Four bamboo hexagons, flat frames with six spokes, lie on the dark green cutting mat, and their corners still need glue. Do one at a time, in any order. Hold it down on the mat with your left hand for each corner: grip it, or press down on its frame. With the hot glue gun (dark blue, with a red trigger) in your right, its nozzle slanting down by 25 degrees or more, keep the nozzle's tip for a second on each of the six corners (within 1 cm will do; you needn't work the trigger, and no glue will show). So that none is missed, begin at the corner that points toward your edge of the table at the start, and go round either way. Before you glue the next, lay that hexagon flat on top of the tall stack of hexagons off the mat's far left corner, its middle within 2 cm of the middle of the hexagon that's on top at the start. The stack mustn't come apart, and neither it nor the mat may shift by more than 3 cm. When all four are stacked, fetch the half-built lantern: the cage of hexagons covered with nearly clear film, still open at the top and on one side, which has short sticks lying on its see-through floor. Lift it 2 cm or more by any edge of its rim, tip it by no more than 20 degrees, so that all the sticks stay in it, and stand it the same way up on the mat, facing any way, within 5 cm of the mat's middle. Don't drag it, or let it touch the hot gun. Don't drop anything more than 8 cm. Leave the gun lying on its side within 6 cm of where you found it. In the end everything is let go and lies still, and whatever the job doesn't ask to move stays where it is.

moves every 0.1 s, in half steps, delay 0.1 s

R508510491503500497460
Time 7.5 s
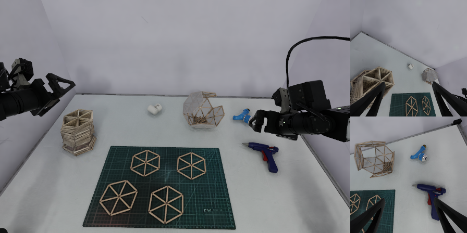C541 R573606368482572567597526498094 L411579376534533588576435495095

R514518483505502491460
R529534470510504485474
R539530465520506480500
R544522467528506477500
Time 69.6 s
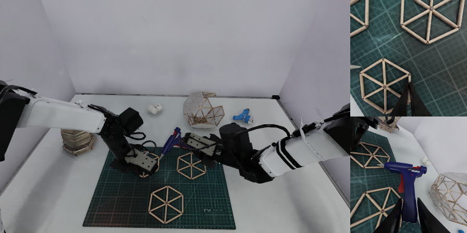C541 R513625364436544562537447576030 L466642342533594489453506412004

R489520528497494497490 L506508505
R490528523497494497490 L505508507
R491532519497494495490 L505508507
R490530515497494495490 L505508507
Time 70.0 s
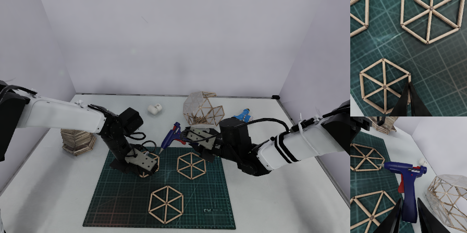C541 R513625368435544562537447576030 L466642342533594489453506412004

R490528515498494496490 L506508505
R490530515 L506508505
R491534513 L506508505
R491530511 L506508505
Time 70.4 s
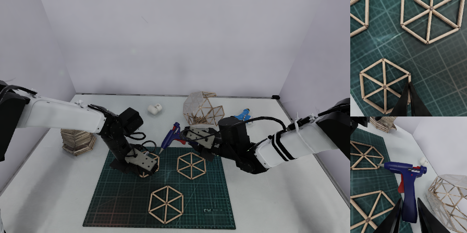C541 R512627369435545561536447577030 L466642342533594489453506412004

R491522508 L506508505
R489514506 L506508505
R488512508 L505508507
R488512508 L505508507
R491512508 L505508507
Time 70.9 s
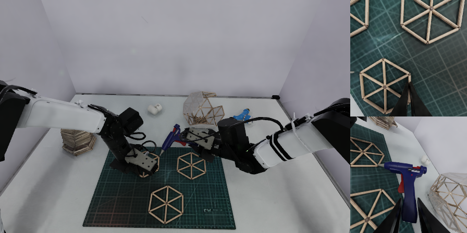C541 R512628370435546561535447577030 L466642342533594489453506412004

R492510506 L506508505
R495506503 L506508505
R495498503 L506508505
R496494505 L505508507
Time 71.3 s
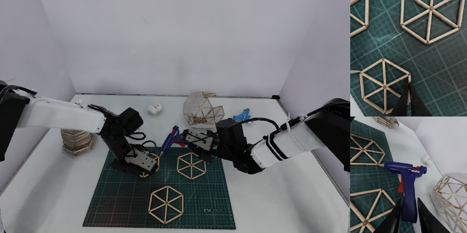C541 R512630370435547560534447578030 L466642342533594489453506412004

R496494502 L505508507
L505508507
L506508505
R501504498 L506508505
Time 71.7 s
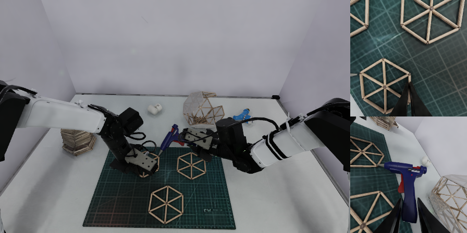C541 R511629371434545560534447577030 L466642342533594489453506412004

L506508505
L506508505
L506508505
L505508507
L505508507
L505508507
L506508505
L506508505
L506508505
R481492510 L505508507
R464482519 L506508505
R458478521 L506508505
R459486520 L506508505
R465506510495502496490 L505508507
R471522506494504495490 L505508507
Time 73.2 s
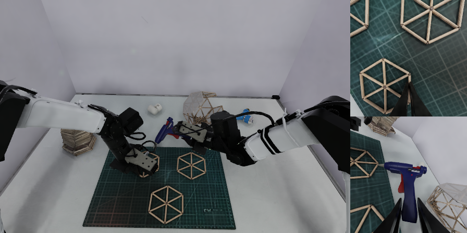C541 R504624376432542561534445576030 L466642342533594489453506412004

R476524506491504495490 L506508505
R481516507493504496490 L506508505
R482506508494504498490 L506508505
R486502507496504499490 L505508507
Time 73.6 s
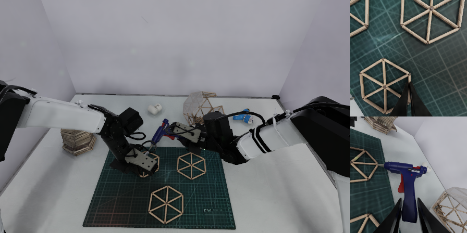C541 R501627377433544560533445577030 L466642342533594489453506412004

R487510502496504499490 L505508507
R487516499496504499490 L505508507
R489520501496504499490 L506508505
R492512501496504499490 L506508505
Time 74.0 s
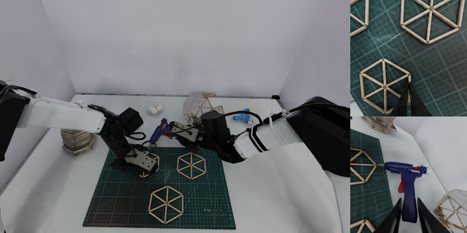C541 R500629378433545560533446577030 L466642342533594489453506412004

R494500500 L506508505
R494492500 L506508505
R494492500 L506508505
R494492500 L505508507
R494492500 L505508507
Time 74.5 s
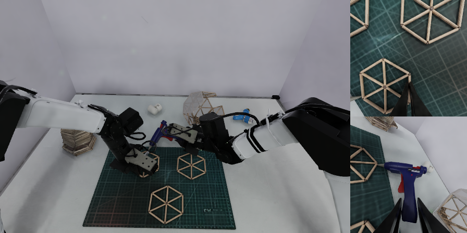C541 R500630378434545560533446578030 L466642342533594489453506412004

R496492499 L505508507
R497496497 L506508505
L506508505
L506508505
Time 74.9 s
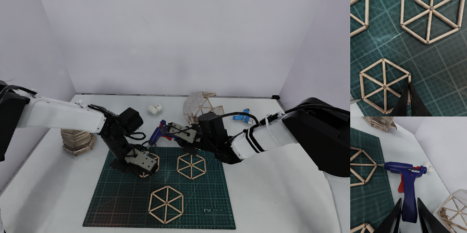C541 R499630378434546560534447578030 L466642342533594489453506412004

R502494501 L505508507
R500492503 L505508507
R499492502 L505508507
R499492502 L506508505
R499492502 L506508505
R500494500 L506508505
R499494502 L505508507
R500494500 L506508505
R500494500 L506508505
R500494500 L506508505
R500494500 L505508507
R500494500 L505508507
R500494500 L505508507
R500494500 L506508505
R500494500 L506508505
R500494500 L506508505
R500494500 L506508505
R500496500 L506508505
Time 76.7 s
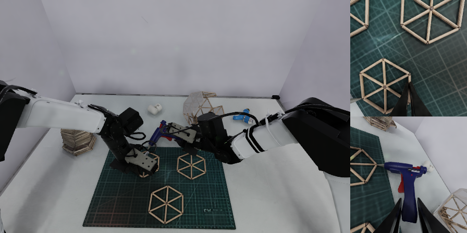C541 R499630378435546560534447578030 L466642342533594489453506412004

L505508507
L505508507
L505508507
L506508505
R477490496500492500490 L506508505
R458482493500486500490 L506508505
R451478492500484500490 L506508505
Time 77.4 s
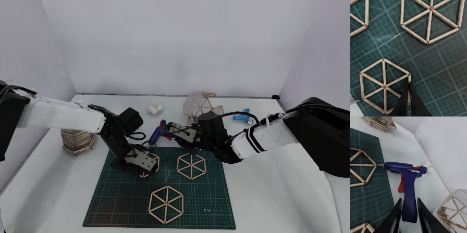C541 R498629378434545560534447577030 L466642342533594489453506412004

R445488487500482500490 L505508507
R450512481495482496490 L505508507
R459530480492484493490 L505508507
R465540483491484492490 L506508505
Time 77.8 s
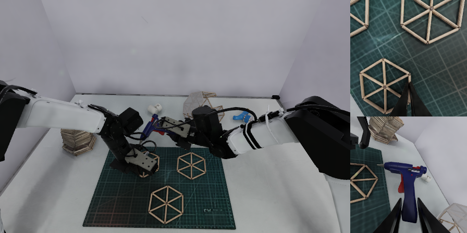C541 R490621377429541557531445578030 L466642342533594489453506412004

R472552486491486492490 L506508505
R476564485489488491490 L506508505
R482570487488490489490 L506508505
R483570486488490489490 L505508507
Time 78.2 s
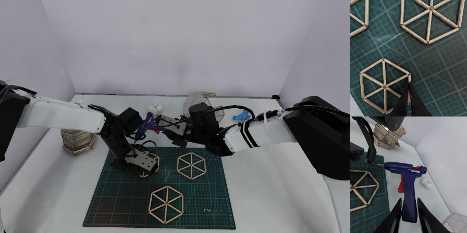C541 R487620377426540555528445578030 L466642342533594489453506412004

R482568487489488491490 L505508507
R484566488491488489490 L505508507
R486564488491490489490 L506508505
R492562488491492489490 L506508505
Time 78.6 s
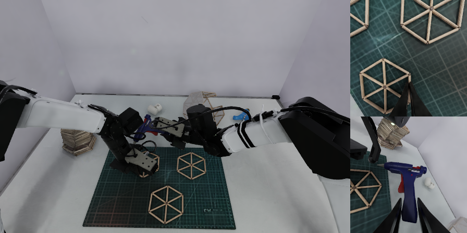C541 R485622377425541552526445579030 L466642342533594489453506412004

R494558489491492492490 L506508505
R494556489491494492490 L506508505
R494556489491494492490 L506508505
R495556490491494492490 L505508507
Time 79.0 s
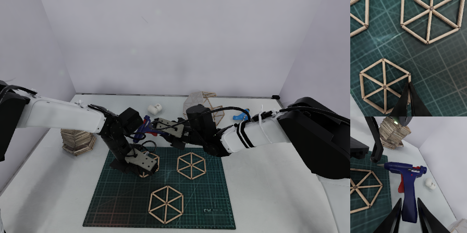C541 R485623376425541551525445580030 L466642342533594489453506412004

R496552489491496492490 L505508507
R498534490494496495490 L505508507
R498510496 L506508505
R497496500 L506508505
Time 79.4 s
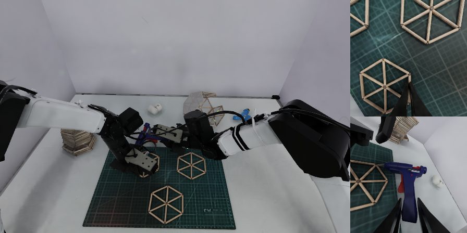C541 R485630375425546548521447582030 L466642342533594489453506412004

R499496502 L506508505
R500496500 L506508505
L505508507
L505508507
L505508507
L506508505
L506508505
L506508505
L505508507
L506508505
R498492485500494500490 L506508505
R494486471500488500490 L506508505
R493484465500484500490 L505508507
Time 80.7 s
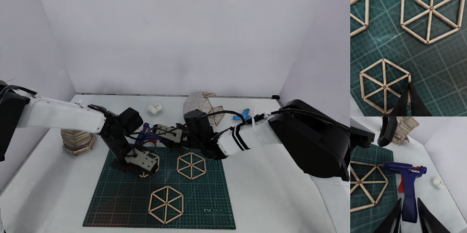C541 R484630374424545547520447583030 L466642342533594489453506412004

R493486459500482500490 L505508507
R496486459500484500490 L505508507
R497486463500486500490 L506508505
R499486465500486500490 L506508505
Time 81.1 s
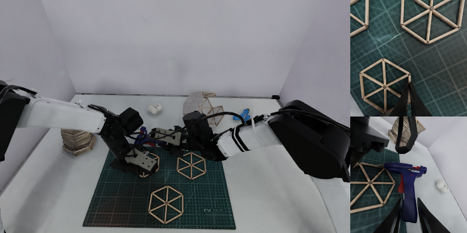C541 R482630370421546542514448584030 L466642342533594489453506412004

R499486467500486500490 L506508505
R502486473502488501490 L505508507
R504490474502488501490 L505508507
R504496474500488500490 L505508507
